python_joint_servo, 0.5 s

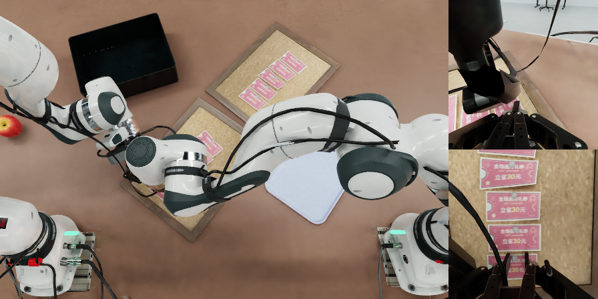R joints 59 58 27 -74 -29 125 133, 147 194 19, 0 -2 -100, -64 -76 1, 28. L joints -4 26 -26 -147 -42 130 163, 154 248 21, -72 -36 -60, -43 90 -2, 0. Camera -91 12 1038, 34 1 -94, 0 -100 -1
right.servo_j([1.030, 1.013, 0.465, -1.297, -0.507, 2.188, 2.313])
right.gripper.move(0.028)
left.servo_j([-0.073, 0.451, -0.453, -2.569, -0.729, 2.262, 2.843])
left.gripper.move(0.000)

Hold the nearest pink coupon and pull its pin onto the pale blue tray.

right.servo_j([1.030, 1.029, 0.462, -1.293, -0.514, 2.215, 2.304])
right.gripper.move(0.000)
left.servo_j([-0.057, 0.491, -0.465, -2.552, -0.693, 2.287, 2.815])
